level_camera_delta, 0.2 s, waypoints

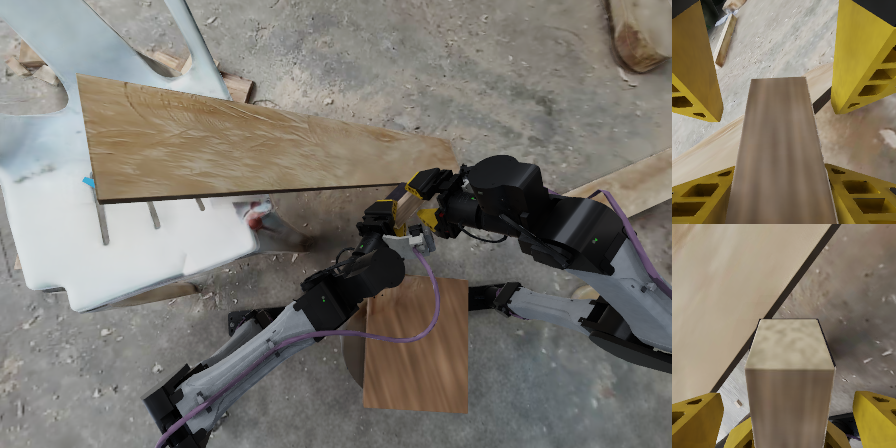R 188 486 99, -51 80 30, 53 57 -63, 69. L 146 498 75, 55 39 74, 49 56 -66, 39. Camera 778, 5 99 10, 100 -5 0

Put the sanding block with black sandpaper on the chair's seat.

R537484504535482490501 L471457488503497494489
